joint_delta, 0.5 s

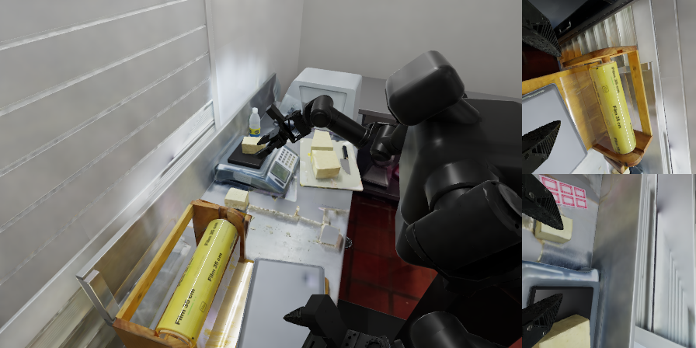R joints -11 -33 -8 -111 -34 66 6, 567 -361 212, 76 13 -63, 16 -99 -2, 95. L joints 57 8 49 -160 26 47 -33, 269 343 259, 79 -19 -59, -25 -97 -2, 95. Camera 199 601 888, 26 -75 -61, -94 -33 1

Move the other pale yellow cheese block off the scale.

R532337455671530351734500
